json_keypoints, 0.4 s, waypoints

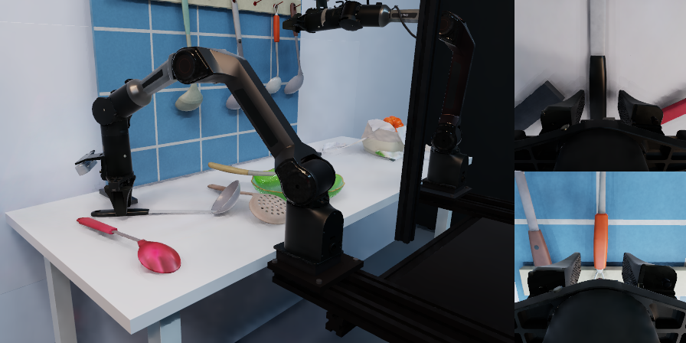R 496 -239 449, 100 -2 -8, 1 100 -1, 46. L 440 407 23, -1 -3 -100, -78 63 -1, 46. Camera -402 839 358, 67 -69 -27, -72 -70 1
{"right": {"points": [376.5, -237.6, 458.8, 495.6, -272.4, 449.1, 496.6, -206.4, 448.8]}, "left": {"points": [440.6, 409.8, 143.3, 414.0, 427.3, 23.0, 465.6, 386.0, 23.8]}}

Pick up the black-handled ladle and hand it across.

{"right": {"points": [376.6, -237.6, 458.7, 495.6, -272.7, 449.1, 496.7, -206.2, 448.9]}, "left": {"points": [443.6, 408.6, 132.8, 419.6, 425.5, 12.4, 467.5, 386.4, 13.2]}}
